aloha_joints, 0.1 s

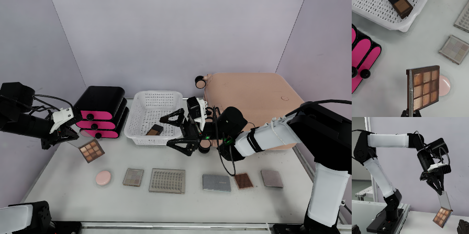R joints 50 109 53 79 -53 19, 196 29 304, -24 94 25, 97 25 0, 91. L joints 7 61 57 -62 30 63, 239 346 231, 42 -47 -78, -85 -50 -16, 2. Camera -166 0 682, 75 1 -67, 1 -100 0
[0.120, 1.067, 1.000, -1.078, 0.532, 1.095, 0.03, 0.864, 1.897, 0.932, 1.370, -0.919, 0.328, 1.00]

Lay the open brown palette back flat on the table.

[0.207, 1.256, 1.100, -1.296, 0.435, 1.375, 0.00, 0.864, 1.897, 0.932, 1.370, -0.919, 0.328, 1.00]
